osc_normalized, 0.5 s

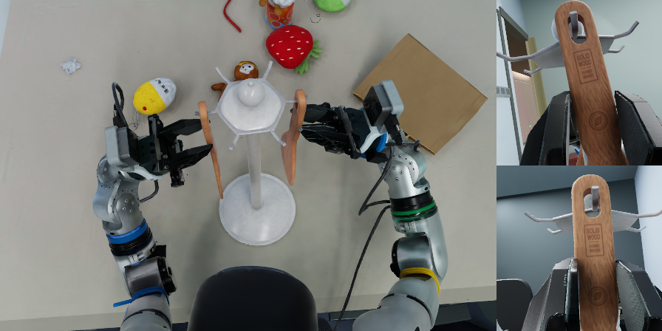R 284 -71 342, -7 79 61, 99 12 -5, 26. L 274 57 340, -3 -80 59, -98 -9 -18, 28. Camera -5 12 869, 40 -2 -91, -8 -100 -2

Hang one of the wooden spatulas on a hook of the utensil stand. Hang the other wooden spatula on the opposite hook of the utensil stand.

[-0.001, 0.010, -0.016, 0.000, 0.000, 0.000, 1.00, 0.004, -0.008, -0.011, 0.000, 0.000, 0.000, 1.00]
